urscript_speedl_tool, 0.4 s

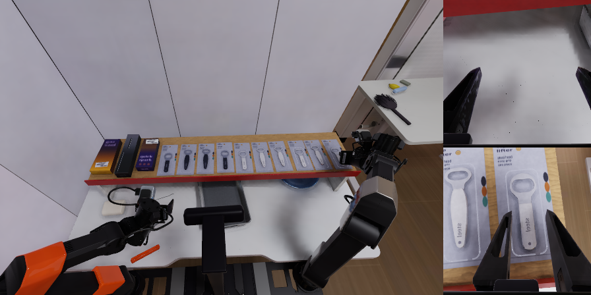R 482 639 499, 4 64 77, 100 -1 -5, 31. L -238 701 333, 5 58 81, 100 0 -6, 92. Camera 840, -1 77 64, 100 1 0

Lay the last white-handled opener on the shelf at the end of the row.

speedl(in_tool([-0.040, 0.010, -0.082, 0.00, 0.00, 0.00]), a=5) # right
rq_move(18) # right
speedl(in_tool([0.000, 0.000, 0.000, 0.00, 0.00, 0.00]), a=5) # left
rq_move(1) # left
